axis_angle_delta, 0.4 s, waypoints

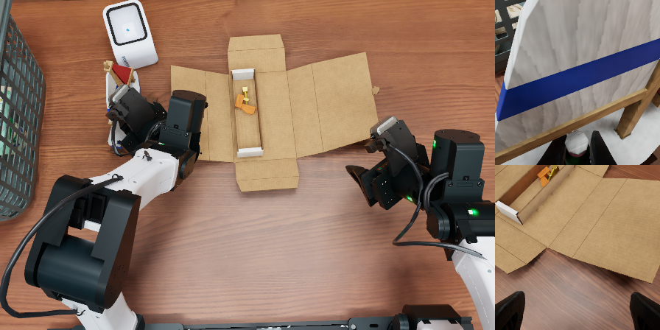R 292 -181 153, 60 43 -67, 58 -82 0, 69. L 413 263 93, 56 72 -41, 79 -62 0, 15. Camera 31 32 901, 32 -1 -95, -3 -100 0

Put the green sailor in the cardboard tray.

right position: 0.0 0.0 0.0; rotation: -0.08 -0.40 -0.91 0.1; gripper: 6.8
left position: 0.0 0.0 1.1; rotation: -0.10 -1.00 0.00 0.5; gripper: 1.0
